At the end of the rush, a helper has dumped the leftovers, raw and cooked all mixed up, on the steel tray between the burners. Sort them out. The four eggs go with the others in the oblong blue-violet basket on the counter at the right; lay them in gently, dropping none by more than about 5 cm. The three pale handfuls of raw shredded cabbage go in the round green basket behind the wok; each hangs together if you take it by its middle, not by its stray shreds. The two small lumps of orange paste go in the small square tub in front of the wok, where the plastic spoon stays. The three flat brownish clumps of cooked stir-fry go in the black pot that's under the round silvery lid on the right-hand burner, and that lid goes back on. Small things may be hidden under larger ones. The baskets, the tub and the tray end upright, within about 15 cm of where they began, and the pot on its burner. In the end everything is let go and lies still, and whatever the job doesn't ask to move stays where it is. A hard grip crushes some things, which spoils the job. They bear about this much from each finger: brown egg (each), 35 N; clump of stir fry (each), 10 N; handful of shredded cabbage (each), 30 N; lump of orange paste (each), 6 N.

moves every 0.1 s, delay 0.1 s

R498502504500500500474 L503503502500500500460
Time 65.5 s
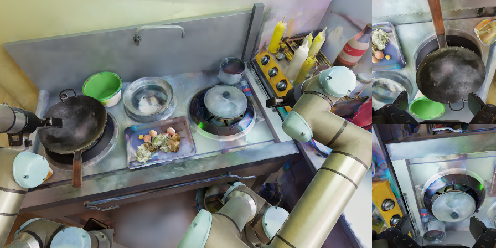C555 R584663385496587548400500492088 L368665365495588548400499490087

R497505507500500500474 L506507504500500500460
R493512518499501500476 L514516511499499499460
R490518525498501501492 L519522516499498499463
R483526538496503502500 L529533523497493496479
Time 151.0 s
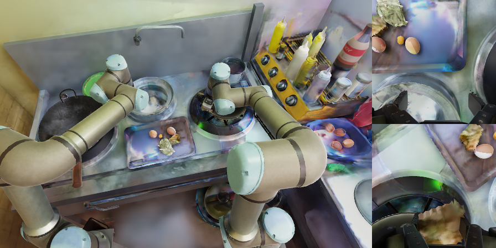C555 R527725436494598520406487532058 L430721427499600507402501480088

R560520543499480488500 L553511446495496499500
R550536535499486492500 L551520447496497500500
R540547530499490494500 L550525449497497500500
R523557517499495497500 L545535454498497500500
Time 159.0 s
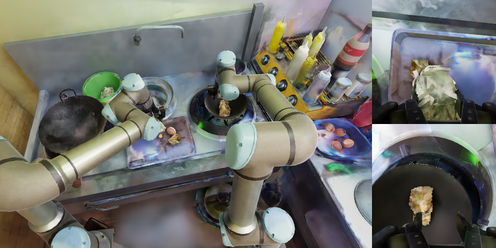C555 R532726447501598518400501505054 L451720410514599509406516470050

R429501478496487498500 L443497556503505504500
R427502478495484498500 L443502557503505504500
R428502478495482498500 L443502557503505504500
R428502477494481498500 L443502557503506505500
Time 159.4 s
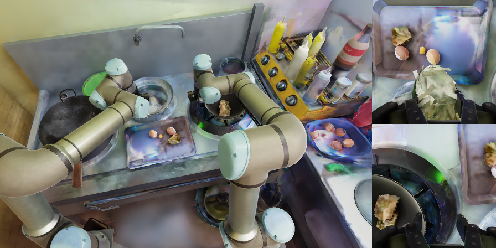C555 R507726438501599513401503487054 L431718430509599512404512476050

R428503477494480499500 L443503556503506505500
R427505477494481499500 L443502556503506505500
R427508478495481500500 L443503556503505504500
R428513478495483500500 L442502557503505504500
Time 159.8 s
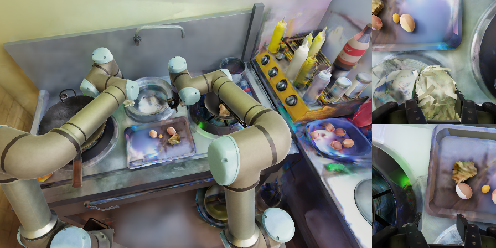C555 R481726429501600506407503463054 L410718450504599516402507484050

R429518478495483500500 L442503557502505504500
R434525479496487500500 L442504556502505504500
R438529480497489500500 L443504556502504504500
R451529484498494500500 L443511555502503503500
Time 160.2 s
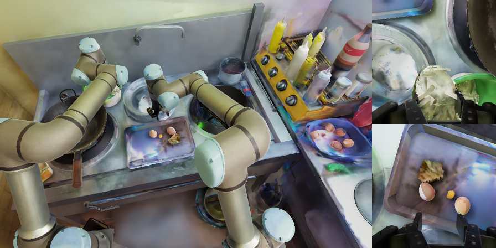C555 R457734421500600501415500447054 L389718470501598519401503490050

R460527488499496500500 L444517555501503503500
R476520493 L452533546500502502500
R483515495 L460544539
R492507498 L475557523
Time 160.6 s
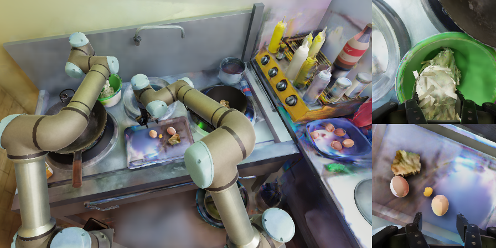C555 R446741417500600500417500444054 L371727487498598520400500492050

R496504499 L484561515
L494555504
R500502500 L496547501
R500502500 L499531498
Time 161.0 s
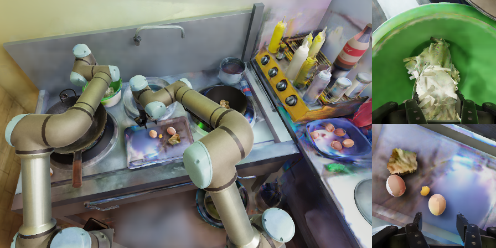C555 R445741417500600500417500444054 L367745491498598521400500492050

R500502500 L499524498
L499512498
L499508499
L499504499
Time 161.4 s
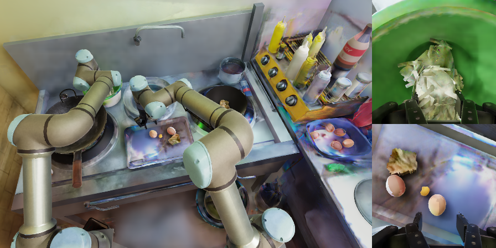C555 R445742417500600500417500444054 L367750491498598521400500492050

L499504499
L499503499
L499503499
L499503499
L499502499
hold
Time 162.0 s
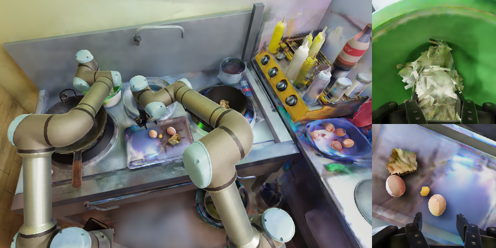C555 R445742417500600500417500444054 L367751491499598520400500492050

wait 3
R500504500 L500500500500501500518
R500509500 L500500500500501500518
R500520499 L500500500500501500518
R501529498499501499500 L500500500500500500506
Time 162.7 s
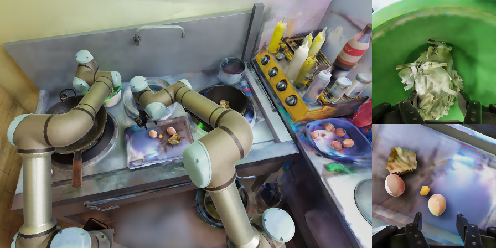C555 R445744417500600500417500444054 L367751491499598520400500493068

R501539498 L500495500
R501544498 L500490500
R501539498 L500476500
R501531498 L500463501
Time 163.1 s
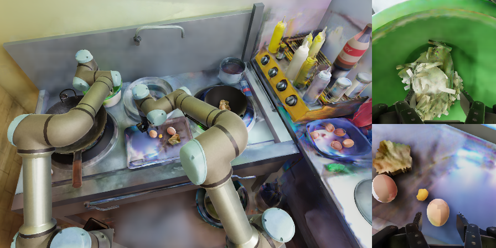C555 R445759417500600500417500445054 L367749491499598520400500493068

R501520498 L500449501
R501516498 L500442501
R501508498 L500444501
R501504499 L500451501
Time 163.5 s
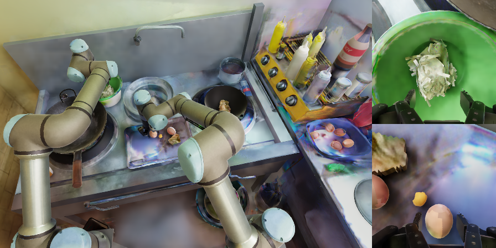C555 R445764416500600500417500445054 L367731491499598520400500493068

L500467500
L500476500
L500488500
L500492501
